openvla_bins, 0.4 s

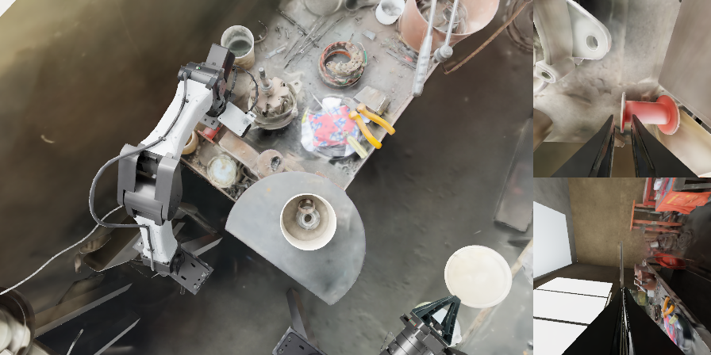R 337 229 646, 69 -73 -1, 12 10 99, 3. L -127 -163 949, 0 12 99, -51 85 -10, 24. Camera 982, 0 -10 -99

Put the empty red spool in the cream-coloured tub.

128 128 128 128 128 128 0 128 128 129 129 129 127 11
